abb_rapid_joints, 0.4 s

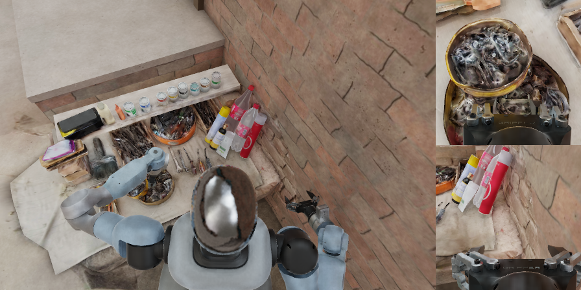R joints -111 77 73 135 17 -32 -39, 298 -343 235, 78 20 -59, 26 -96 3, 104. L joints 19 -36 33 -94 -145 -41 -80, 403 357 44, 1 23 -97, 100 4 2, 56. Camera -132 20 1375, 51 0 -86, 3 -100 2
T_ROB_R: MoveAbsJ [-111.0,76.8,72.9,134.9,17.1,-31.6,-38.8], vmax, fine, tool0;
T_ROB_R: g_MoveTo 103.6;
T_ROB_L: MoveAbsJ [18.9,-35.6,33.2,-94.2,-145.5,-41.3,-80.1], vmax, fine, tool0;
T_ROB_L: g_MoveTo 56.0;

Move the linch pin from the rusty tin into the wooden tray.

T_ROB_L: MoveAbsJ [18.9,-35.7,33.2,-94.1,-145.4,-41.1,-80.1], vmax, fine, tool0;
T_ROB_L: g_MoveTo 14.0;
